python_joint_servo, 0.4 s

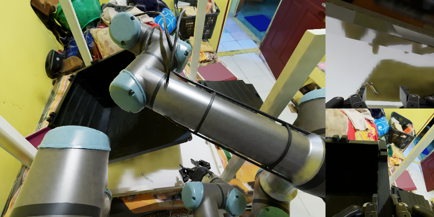R joints -34 -100 -71 -88 42 -138, 608 -2 493, 68 -32 -66, -2 -91 42, 25. L joints -4 -77 122 -110 -47 -120, 292 -95 90, 70 27 -66, -31 95 5, 60. Camera 10 60 871, 63 -9 -77, -14 -99 0
right.servo_j([-0.602, -1.744, -1.244, -1.537, 0.735, -2.400])
right.gripper.move(0.025)
left.servo_j([-0.061, -1.347, 2.129, -1.917, -0.816, -2.101])
left.gripper.move(0.060)

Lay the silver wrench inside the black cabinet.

right.servo_j([-0.600, -1.744, -1.243, -1.539, 0.735, -2.399])
right.gripper.move(0.000)
left.servo_j([0.033, -1.293, 2.127, -2.019, -0.788, -2.040])
